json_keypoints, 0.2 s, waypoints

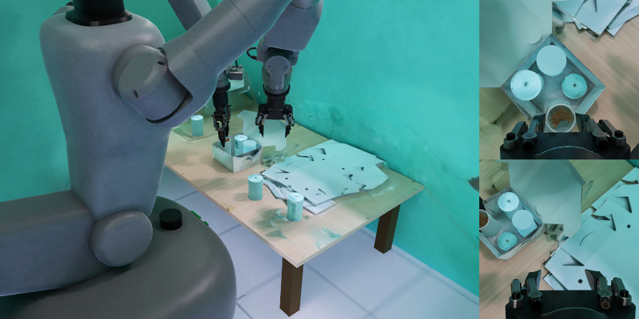R 442 -9 152, 22 26 -94, 77 -64 0, 61. L 391 172 78, 5 -5 -100, -72 -69 0, 41. Camera -324 -901 755, 51 70 -50, 81 -59 -1
{"right": {"points": [415.6, -40.0, 265.0, 410.7, 17.6, 152.3, 472.9, -34.6, 152.1]}, "left": {"points": [384.9, 178.3, 197.5, 368.7, 151.1, 77.8, 412.8, 193.4, 77.8]}}

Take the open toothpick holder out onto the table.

{"right": {"points": [412.7, 0.7, 252.8, 409.4, 58.7, 140.4, 470.6, 6.9, 140.5]}, "left": {"points": [385.8, 180.3, 249.6, 386.5, 165.8, 130.1, 401.0, 179.6, 130.1]}}
